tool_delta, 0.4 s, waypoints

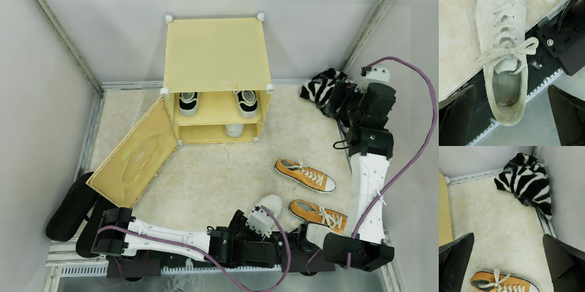R 386 622 485, 21 37 91, 97 1 -23, 85. L 103 850 124, 47 74 49, 79 -11 -60, 84. Camera 996, 0 88 47, 100 0 0

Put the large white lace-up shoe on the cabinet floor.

R500500500500500500501 L446487571513490509501
